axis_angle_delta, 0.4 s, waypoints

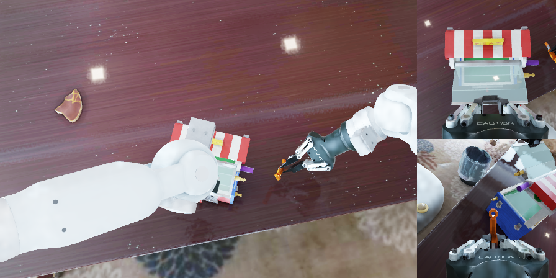R 475 -196 98, -4 72 -69, 83 41 37, 10. L 444 10 200, 18 -8 -98, -42 -91 0, 26. Camera 183 38 1148, 35 -7 -93, -19 -98 0

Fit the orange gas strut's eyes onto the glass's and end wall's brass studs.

right position: -1.8 2.9 1.0; rotation: 0.60 0.47 -0.65 26.5; gripper: 0.0
left rotation: 0.21 0.97 0.07 0.1; gripper: 1.6
